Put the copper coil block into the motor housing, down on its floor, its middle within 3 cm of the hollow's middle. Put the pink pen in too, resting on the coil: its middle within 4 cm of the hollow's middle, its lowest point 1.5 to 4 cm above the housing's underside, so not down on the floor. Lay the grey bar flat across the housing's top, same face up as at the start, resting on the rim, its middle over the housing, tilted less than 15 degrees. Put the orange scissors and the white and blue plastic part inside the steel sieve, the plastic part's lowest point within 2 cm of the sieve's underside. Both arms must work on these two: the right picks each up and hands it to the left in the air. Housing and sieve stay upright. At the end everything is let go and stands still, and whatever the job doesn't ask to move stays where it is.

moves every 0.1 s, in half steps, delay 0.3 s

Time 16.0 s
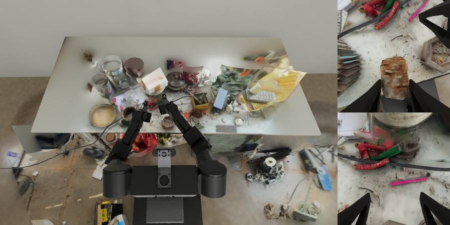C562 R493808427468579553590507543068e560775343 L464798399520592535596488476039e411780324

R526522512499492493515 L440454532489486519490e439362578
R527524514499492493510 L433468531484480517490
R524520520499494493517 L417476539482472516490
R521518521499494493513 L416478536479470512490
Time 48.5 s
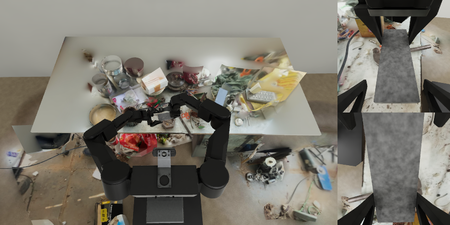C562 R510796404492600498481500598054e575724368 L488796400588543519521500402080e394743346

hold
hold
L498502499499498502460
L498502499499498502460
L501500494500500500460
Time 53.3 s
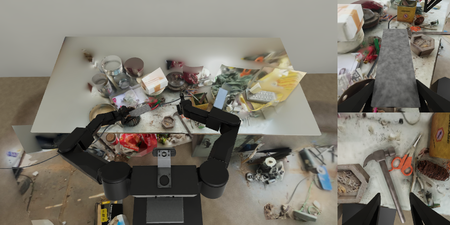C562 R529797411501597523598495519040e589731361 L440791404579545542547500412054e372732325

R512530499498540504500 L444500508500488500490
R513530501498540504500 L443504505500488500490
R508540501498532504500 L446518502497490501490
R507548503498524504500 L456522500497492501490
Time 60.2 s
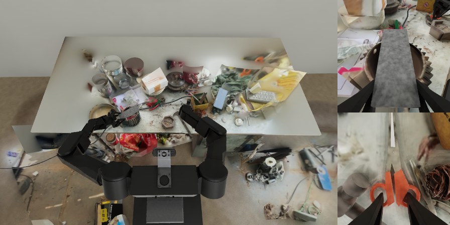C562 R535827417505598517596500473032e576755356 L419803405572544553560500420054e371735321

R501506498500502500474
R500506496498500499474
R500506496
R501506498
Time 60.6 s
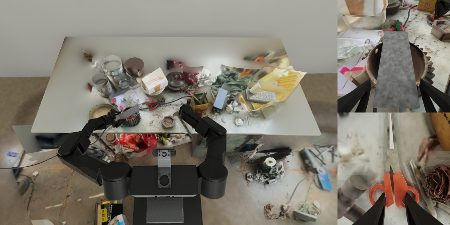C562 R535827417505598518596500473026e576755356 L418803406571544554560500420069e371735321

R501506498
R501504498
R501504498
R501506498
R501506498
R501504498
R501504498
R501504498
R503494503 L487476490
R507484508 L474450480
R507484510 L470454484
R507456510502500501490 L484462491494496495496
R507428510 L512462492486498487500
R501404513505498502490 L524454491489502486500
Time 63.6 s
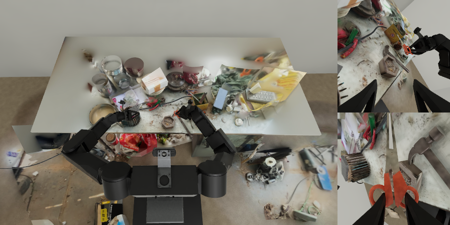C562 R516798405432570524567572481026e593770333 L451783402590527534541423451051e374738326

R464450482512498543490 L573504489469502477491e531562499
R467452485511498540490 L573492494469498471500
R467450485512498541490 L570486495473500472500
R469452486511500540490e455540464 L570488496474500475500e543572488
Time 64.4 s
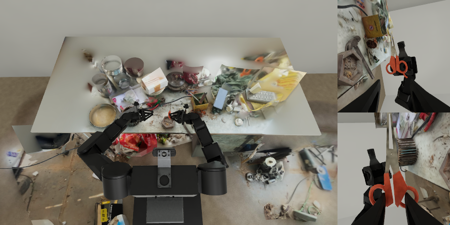C562 R503785397406522525521598492026e584785317 L475781401596510528514402487042e385754329

R497480503504502515490 L533496510492498494500e541546492
R492484499503500512490 L534494507495498491500e545552487
R498486504502500505490 L530502502497498492500
R505488509 L522508501
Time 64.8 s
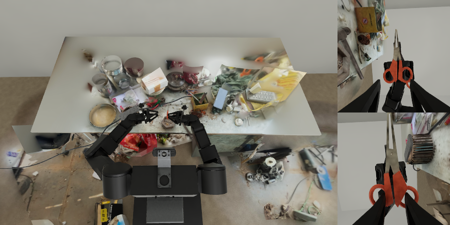C562 R499781395403505525503600495026e579789313 L484781400596504527504400498042e392764326

R507488508 L515506507e530530492
R505488509 L519504506e539538487
R507488510 L521500507496498494500
R507488510 L516510503
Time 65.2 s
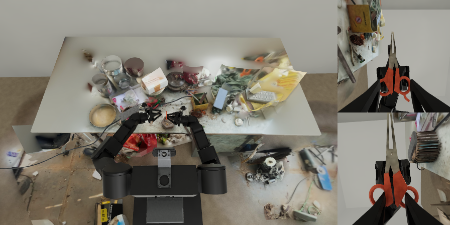C562 R497781394403501524500600495026e577790312 L489780401596501527501400499042e398771325

R504488506 L511510505e531526490
R503494503 L509510504e529526489
R501494503 L510502502496496494500
R501494503 L503512499
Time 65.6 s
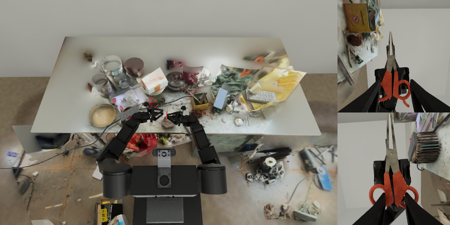C562 R498780394403501524500600495026e577790312 L492779401596499527500400499042e402775324

R502494501 L501514498
R502494501 L499514497
L499514497
L501512498
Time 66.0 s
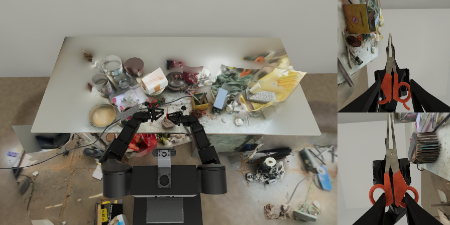C562 R498780394403501524500600495026e577790312 L493779402596500527500400499042e406778323

L500506500
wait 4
L511502505
L520502509
L528498511
L525496507e541522501
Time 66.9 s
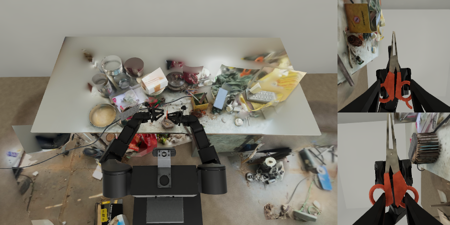C562 R498780395403501525500600495026e577790312 L493779402596500527500400500042e406778322

L520492509e540522498
L517480512501498494500
L515498505
L513500506
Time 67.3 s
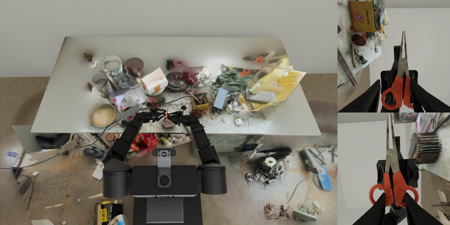C562 R498780395403501524500600495026e577790312 L497781403596502527502400501042e410780323

L519498506e530512502
L515494507e529512500
L508488506
hold
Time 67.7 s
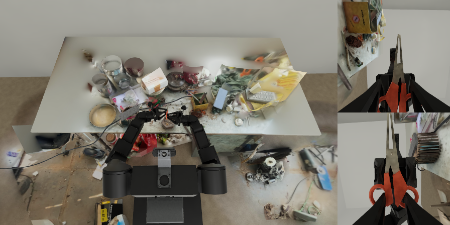C562 R498780395403501524500600495026e577790312 L499781404596502527501400502042e414782323

hold
hold
hold
hold
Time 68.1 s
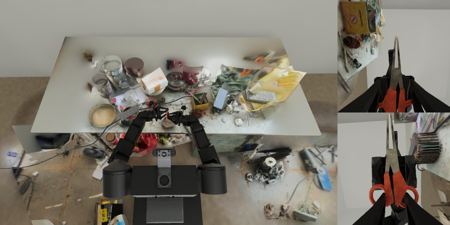C562 R498780395403501524500600495026e577790312 L501780405596500527500400501042e417783323

hold
hold
L500500500501500498460
L500500500501500498460
L502500501500500500474
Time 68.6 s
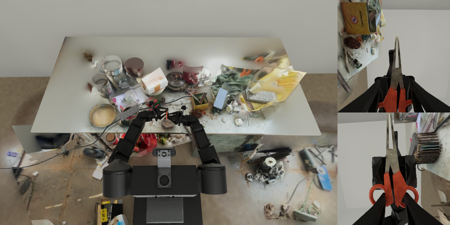C562 R498780395403501524500600495026e577790312 L501780405596501527500400501042e417783323

L502500501500500500476
L502500501500500500476
L502498501500500500476
hold
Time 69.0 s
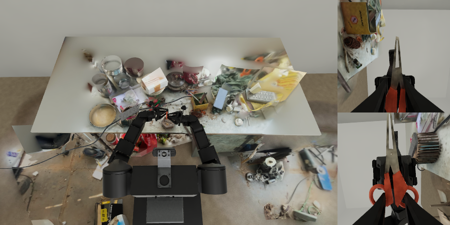C562 R498780395403501524500600495026e577790312 L501780405596500527500400501025e417783323

hold
hold
hold
R500502500500502500514
R500502500500500500507
R498500499500500500506
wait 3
R520502494
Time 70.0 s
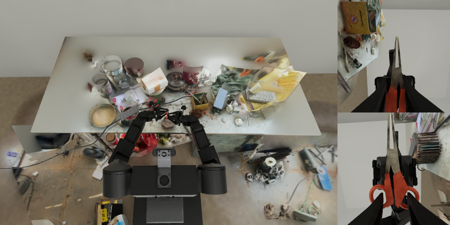C562 R498780395403501524500600496032e578789312 L501780405596500527500400501024e417783323

R543502488
R566502486 L476500494
R579506485 L453500488
R576512486495504491500 L426504489499496506490
R572512491496506485500 L413504489500494511490e450496464
R572506495496508479500 L415498494499496517490e452490474
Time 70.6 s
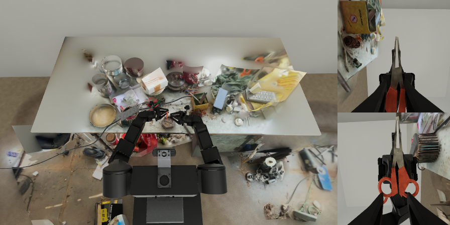C562 R506778394403500524499600497032e582788310 L500780404596501527500400501024e416783323

R572508500494510475500 L423496500499494522490
R572508502497510472500 L421494506501494527490
R574510507498510471500e544474491 L416492510502494529490
R574508507495510472500e540472494 L420486512503494528490
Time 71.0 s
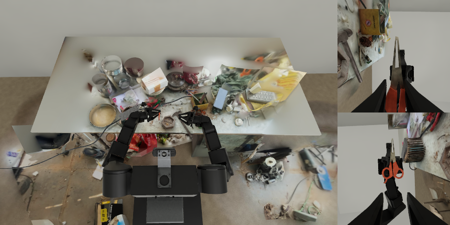C562 R520779393405511528510599493032e592785307 L486782403595510529509401505024e408782318

R571502508494510473500 L423478516503494528490
R574504507496510470500 L424482514502496529490
R574500511498510471500 L422482513502496529490
R572500511497510472500 L424484512502496529490e460462502
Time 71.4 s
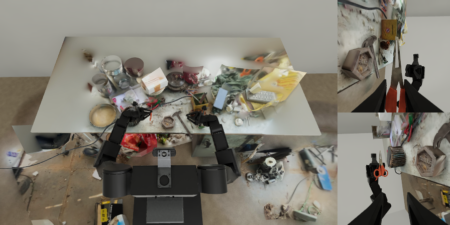C562 R532782394410528533525596488032e600780305 L472785404591527532525404509024e398776317

R570502510497510472500 L427488511502496529490e464464501
R572502511498508471500 L431484513502496525490
R570502510495508472500 L421482515503496528490
R569506507493510471500 L419486514500494529490
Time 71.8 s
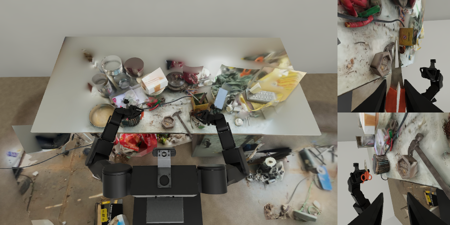C562 R548783396421548539544588482032e610772305 L455786406581547534546412513024e389768317

R571508508493510471500 L420494512498494530490
R569508507495508472500 L423494511498496530490
R571506508495508472500e522468505 L418494516498494528490
R575510508493510471500e520468505 L414496516498492528490
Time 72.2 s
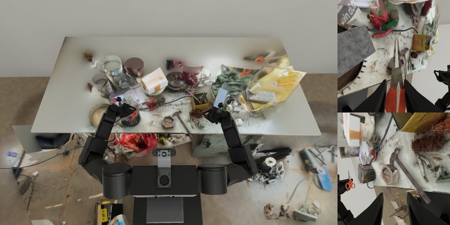C562 R563784398435563542559577475032e617764305 L441785408570561536560422515024e383761318

R575512510493512473500 L413498513498492530490
R582514508491512472500 L413496513498492530490
R584514509491512472500 L415494514498492530490e485468504
R583518507491512472500 L415500514496492529490e489472506
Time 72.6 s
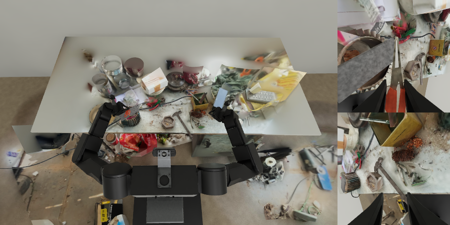C562 R575784399451575544571564471032e621757306 L427785410556574537574435519024e378753319

R582522502491512472500 L421506515497492525490
R582528498491514472505 L416514517498490530490
R581532495490514474505 L416518515496490529490
R578534492492512474515 L425526516496492529490
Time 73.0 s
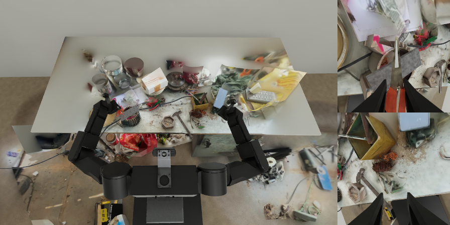C562 R589785401470584544580548464032e625750308 L413787412539585536584451523024e375748320

R580536488492512474512 L426532519496492529490
R581540482492512474518e505496489 L431540517495492526490
R578546478492512474512e503500488 L437544518497492527490
R571552473489512480517 L447550520496494524490
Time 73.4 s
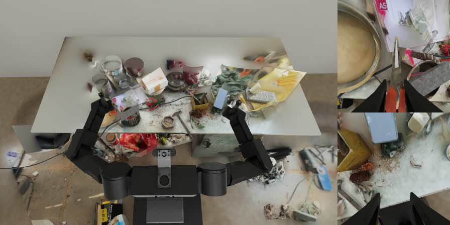C562 R602790400488590542584532457044e627746307 L399792415519592535591470528024e375744322

R577552471490512478512 L458552520495496522490
R579552472491514476523 L460554519497494521490
R575556470488512477517 L462554516497494516490
R548544476489508486510 L477536507496496509490
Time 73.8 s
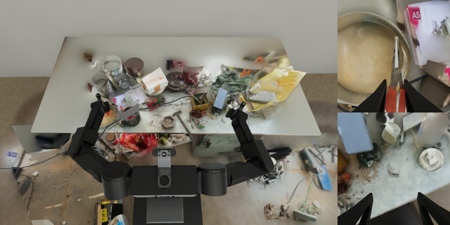C562 R613794399503591542586519452062e628745306 L387801417502594534594487532024e376744325

R541544483492506490500 L486532507498496505490
R537544490495504491500 L489528510
R539550487493508492500 L493536506500498504490
R528546486492506494500 L494526504
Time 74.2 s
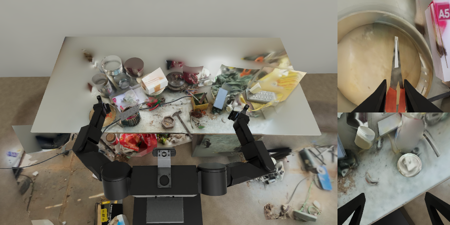C562 R624801397517591539584507447083e628745305 L381812419490595531593498536024e381746330

R513544491493502497500 L496524498
R511540496 L496524498
R511536496 L499524497
R511532496 L502524496
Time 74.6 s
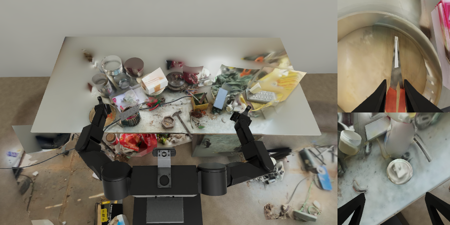C562 R630805397522590537583502445084e628746306 L380817421488594532593500536024e383748332

R511530496 L500522496
R512530497 L499524493
R510528498 L499526493
R508522497 L501522492
